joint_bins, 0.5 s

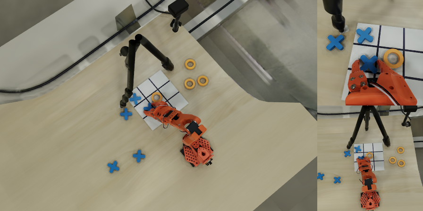R joints -7 -5 59 -3 91, 225 37 13, 63 9 -77, 13 -99 -1, 35. Camera -36 199 1166, 21 -16 -96, -62 -78 0

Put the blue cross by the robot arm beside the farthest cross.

127 117 121 141 128 31
